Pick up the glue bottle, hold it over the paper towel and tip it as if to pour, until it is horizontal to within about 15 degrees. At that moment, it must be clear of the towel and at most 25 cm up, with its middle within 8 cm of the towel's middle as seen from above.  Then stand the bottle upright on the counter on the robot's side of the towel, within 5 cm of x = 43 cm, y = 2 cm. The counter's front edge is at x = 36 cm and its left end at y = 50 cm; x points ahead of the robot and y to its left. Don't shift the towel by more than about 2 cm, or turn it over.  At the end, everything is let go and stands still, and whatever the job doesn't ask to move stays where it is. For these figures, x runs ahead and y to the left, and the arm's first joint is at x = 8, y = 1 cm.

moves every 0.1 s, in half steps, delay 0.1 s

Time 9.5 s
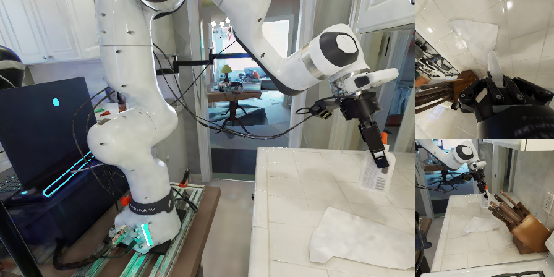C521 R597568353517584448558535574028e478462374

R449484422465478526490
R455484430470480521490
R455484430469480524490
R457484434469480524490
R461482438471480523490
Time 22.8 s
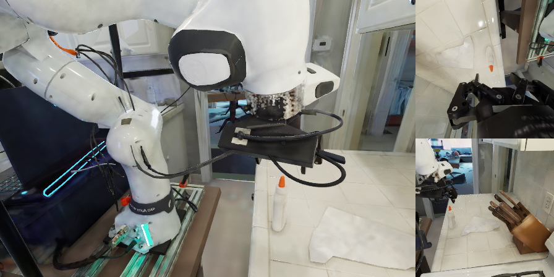C521 R535560348524590537416500555088e407475357

done
